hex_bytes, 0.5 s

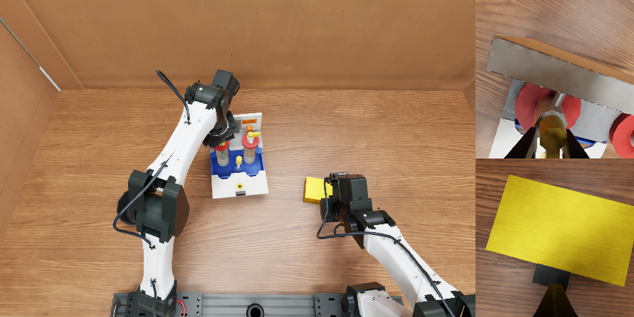R 266 845 290, -3 86 50, 100 -1 7, 0. L -54 746 448, 5 98 18, 91 -12 41, 19. Camera 923, -1 89 46, 100 1 0

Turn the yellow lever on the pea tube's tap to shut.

7F080A8068087FE804FF38077F18087F6822FFCD07
